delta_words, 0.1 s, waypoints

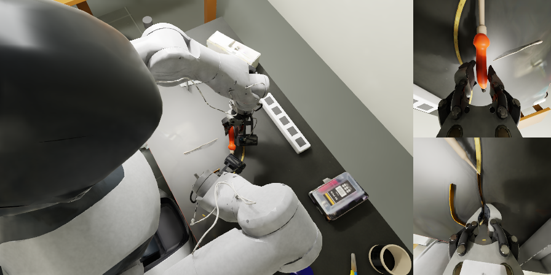R 61 958 198, 17 96 22, 78 0 -63, 3. L 92 914 409, -17 96 -21, -97 -19 -11, 24. Camera 970, 0 92 39, 100 0 0

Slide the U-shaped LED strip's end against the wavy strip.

R up 1 tipaway 0 close 3 L left 2 down 5 away 1 tipaway 0 close 24
